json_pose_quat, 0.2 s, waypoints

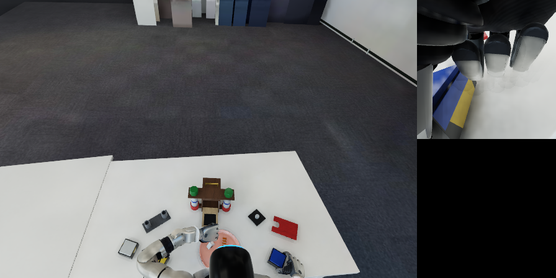R 147 -302 12, 27 43 -86, -83 55 1, 65, tips -20 -56 127, -19 -139 124, -1 -82 78, 13 -84 73, 29 -89 66. L 266 27 62, 32 0 -95, -5 -100 -1, 25, tips 21 71 133, 19 108 131, 20 80 82, 32 83 75, 44 86 63. Camera -127 66 1125, 68 -3 -73, -1 -100 3
{"right": {"position": [0.147, -0.302, 0.012], "rotation": [0.228, -0.455, 0.851, 0.130], "gripper": 0.065, "thumb": [-0.020, -0.056, 0.127], "index": [-0.019, -0.139, 0.124], "middle": [-0.001, -0.082, 0.078], "ring": [0.013, -0.084, 0.073], "little": [0.029, -0.089, 0.066]}, "left": {"position": [0.266, 0.027, 0.062], "rotation": [0.003, -0.986, 0.027, -0.162], "gripper": 0.025, "thumb": [0.021, 0.071, 0.133], "index": [0.019, 0.108, 0.131], "middle": [0.020, 0.080, 0.082], "ring": [0.032, 0.083, 0.075], "little": [0.044, 0.086, 0.063]}}

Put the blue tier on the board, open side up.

{"right": {"position": [0.147, -0.302, 0.018], "rotation": [0.233, -0.455, 0.850, 0.126], "gripper": 0.022}, "left": {"position": [0.266, 0.027, 0.077], "rotation": [0.001, -0.987, 0.026, -0.157], "gripper": 0.029, "thumb": [0.021, 0.072, 0.133]}}
